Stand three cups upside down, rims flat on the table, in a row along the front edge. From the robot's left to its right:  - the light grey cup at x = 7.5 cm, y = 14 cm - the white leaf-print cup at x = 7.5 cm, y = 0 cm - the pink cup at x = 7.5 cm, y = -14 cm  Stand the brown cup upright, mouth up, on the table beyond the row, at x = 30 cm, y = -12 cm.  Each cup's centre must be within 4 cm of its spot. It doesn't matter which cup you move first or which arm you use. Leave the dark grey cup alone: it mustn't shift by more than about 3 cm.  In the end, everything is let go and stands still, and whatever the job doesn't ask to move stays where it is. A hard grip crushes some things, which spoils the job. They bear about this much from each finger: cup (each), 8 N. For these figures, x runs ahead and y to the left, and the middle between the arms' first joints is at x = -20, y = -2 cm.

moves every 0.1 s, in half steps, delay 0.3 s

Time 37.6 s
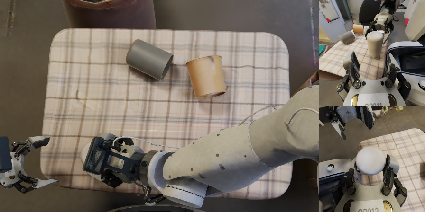C575 R462765291419554524529500596074e560667287 L444759289597512523523500403086e388684234

R498518498
R498514498
R498506496500498500520
R500502496500498500520
R522488491500500500518e526494505
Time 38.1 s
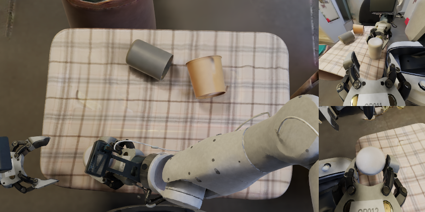C575 R462772291420554524529500596074e558672285 L444759289597512523523500403086e388684234

R543476486500500500507
R564460490494508496500
R568446494492512492500
R565456516489514491500
R556470535489516491500e560462501
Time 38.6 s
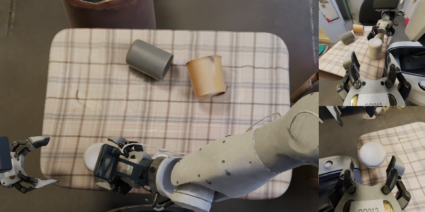C575 R468769289420555524529501596097e563670285 L444759289597512523523500403086e388684234

R546478541492514492500e552474497
R542484544492514494500
R545490552492514492500
R549492557492514492500
R528492538496508496500
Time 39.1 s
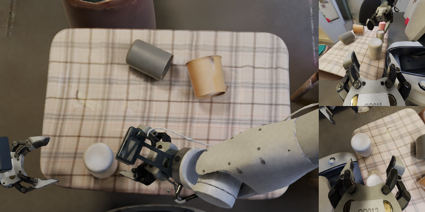C575 R483762294428563528541506591097e577660287 L444759289597512523523500403086e388684234

R530494540496510494500
R541496546492512492500
R545492558494514492500e534486490
R545492558492516492500e532490490
R545492556489518491500
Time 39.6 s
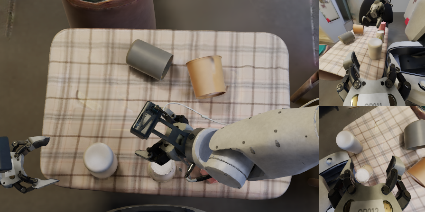C575 R493761305434569530550510586097e583654286 L444759289597512523523500403086e388684234

R535492548494514492500
R535490548492514492507
R545494550487518491507
R530492542494514494505e514496495
R526494537494514492511e512500495
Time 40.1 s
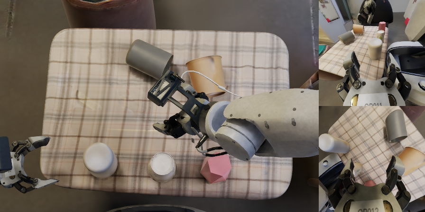C575 R504760317444577532562512578098e588650285 L444759289597512523523500403086e388684234

R534496540487518489510
R541492552487522489506
R537490552489522489500
R533492544489522489500
R530492540487520489500
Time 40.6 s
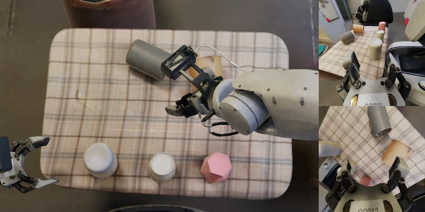C575 R514760327456585531574514566113e590649284 L444759289597512523523500403086e388684234

R528494538487520489500
R526494539487522487500
R524494533487522487500
R522494531487520489500e482510507
R517502523487520489500e478516507
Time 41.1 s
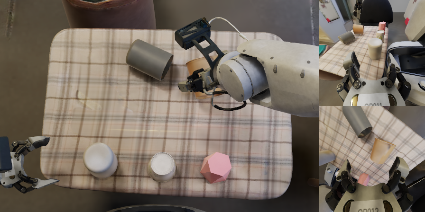C575 R523759337472592527586512549113e587647285 L444759289597512523523500403086e388684234

R511510519487522489500
R503516510487520489500
R498516506491516490500
R496514500492512492500
R496508500494508496500
